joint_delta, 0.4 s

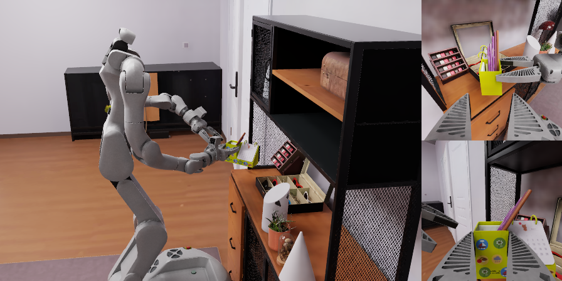R joints -75 -6 -34 -73 1 19 11, 385 170 229, 72 69 -9, 70 -72 0, 71. L joints 98 36 -19 -107 -15 17 -52, 328 267 232, 60 -60 -54, -71 -71 0, 87. Base. Camera -207 -1864 1039, 21 91 -34, 97 -23 0

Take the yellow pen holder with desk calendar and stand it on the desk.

R510506496520500508502459 L500500500500500500500502 B500500500
